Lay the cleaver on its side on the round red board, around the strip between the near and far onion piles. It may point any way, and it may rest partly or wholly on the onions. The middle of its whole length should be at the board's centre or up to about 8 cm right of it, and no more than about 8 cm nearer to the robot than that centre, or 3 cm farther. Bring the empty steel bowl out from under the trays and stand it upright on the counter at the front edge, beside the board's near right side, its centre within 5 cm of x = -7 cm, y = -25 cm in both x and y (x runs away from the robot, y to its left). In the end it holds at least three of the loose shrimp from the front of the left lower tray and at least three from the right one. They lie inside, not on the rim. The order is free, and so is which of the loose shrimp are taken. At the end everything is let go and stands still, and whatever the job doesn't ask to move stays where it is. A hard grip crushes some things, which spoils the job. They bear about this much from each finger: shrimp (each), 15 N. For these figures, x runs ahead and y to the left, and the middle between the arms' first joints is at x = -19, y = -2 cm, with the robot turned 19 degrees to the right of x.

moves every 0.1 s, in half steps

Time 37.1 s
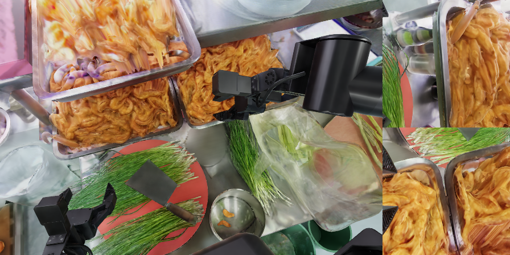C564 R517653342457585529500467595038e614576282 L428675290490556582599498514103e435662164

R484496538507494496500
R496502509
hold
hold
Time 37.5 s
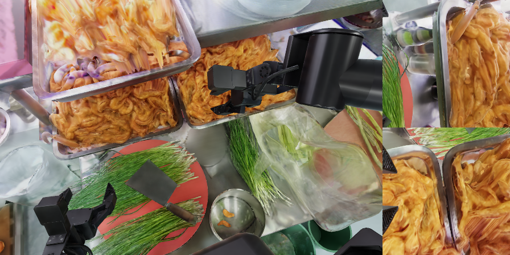C564 R516653345457585530497466594038e611575285 L428675290490556582599498514103e435662164

hold
R486528509500504500500
R474554519500510500500
R471566514499508498500
R472562513499506498500
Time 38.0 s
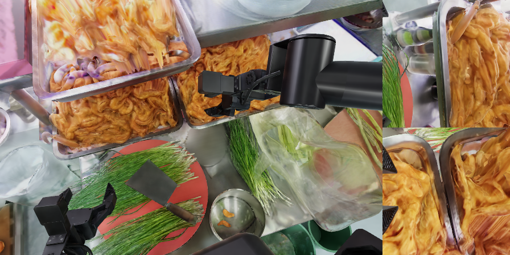C564 R511662349459585533503465594038e606576289 L428675290490556582599498514103e435662164

R481550507
R489538505
R492532505
R493532504
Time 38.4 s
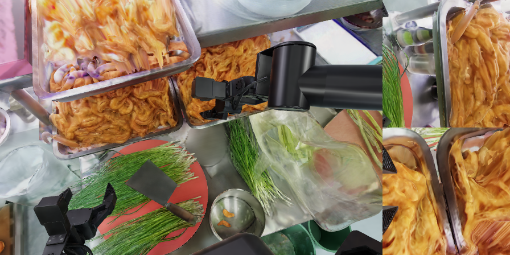C564 R509669350459585533504466594038e602578293 L428675290490556582599498514103e435662164

R497522499500500500495
R500510500500500500495
R502504499500500500491
R501504497500502500491
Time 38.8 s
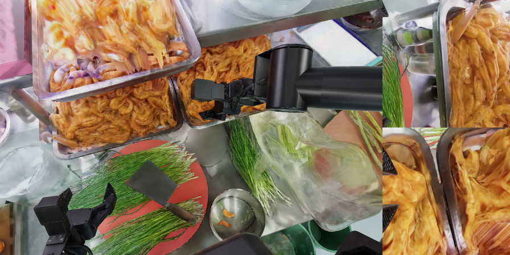C564 R508670351459585534504465594033e601579293 L428675290490556582599498514103e435662164

R502506496499500498491
R501506494497500499491
R500508493497500499491
R502508492497500499491
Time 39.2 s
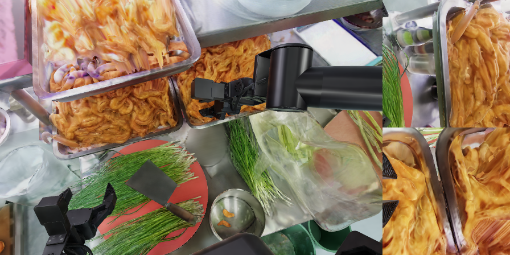C564 R508670351459585534505465593023e601579293 L428675290490556582599498514103e435662164

R502508492497500499491
R502508492497500499491
R501502497500500500491
R502502499500500500495
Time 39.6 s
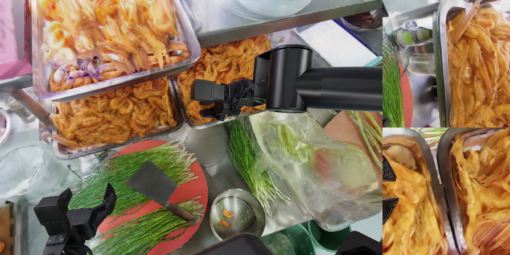C564 R508671350459585533504465594019e602579293 L428675290490556582599498514103e435662164

R502502499500500500495
R502480499500500500495
R502458499499500498506
R504436500
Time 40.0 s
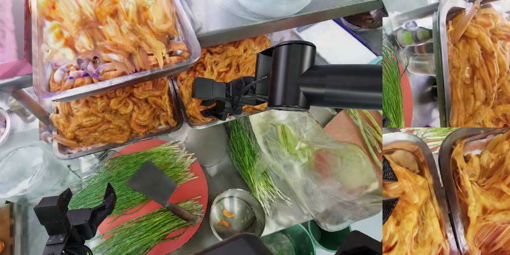C564 R510667349460586531504468595019e603577292 L428675290490556582599498514103e435662164

R508426495
R515430486
R520436483
R512458493e526502481
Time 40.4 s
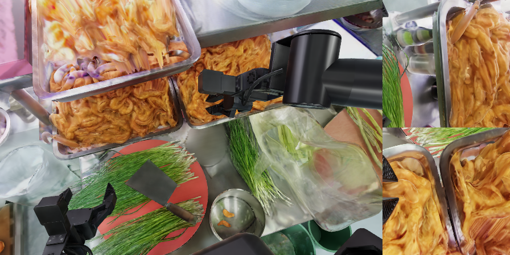C564 R513657345460586532504467594019e607574288 L428675290490556582599498514103e435662164

R500478504e512506493
R495492503
R498494504
R498494504
R499494506
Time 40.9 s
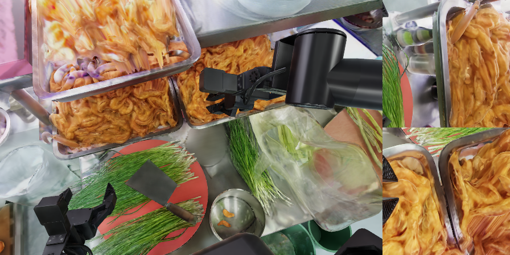C564 R513655345460586532504467594019e608575287 L428675290490556582599498514103e435662164

R498494504
R499496503
hold
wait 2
R511504469493502504500
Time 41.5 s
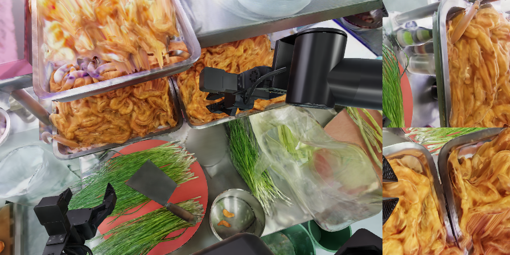C564 R513655344459586532505467594019e610575286 L428675290490556582599498514103e435662164

R523508438488506507500
R534536415481510512500
R537558401475512516500
R538594410469514515500
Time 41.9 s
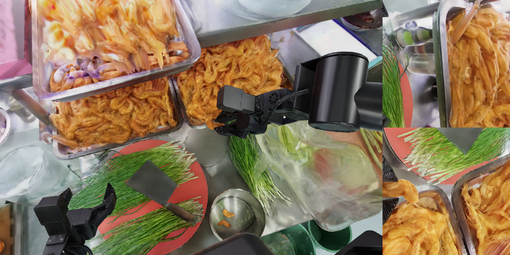C564 R520663328453585523514481597019e620583278 L428675290490556582599498514103e435662164

R531616429471514514500
R539620423475512506500
R548616411478512499500
R549600401481510493500
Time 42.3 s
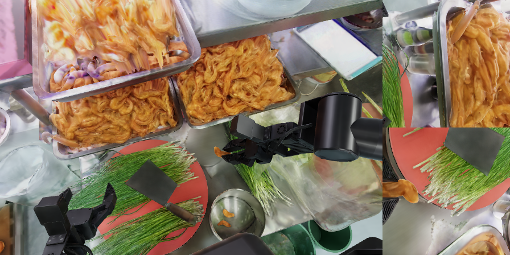C564 R528685313452587515523496597019e627594271 L428675290490556582599498514103e435662164

R553592396484508486500
R555582392489504483500
R559576387490504480500
R557578388490506480500
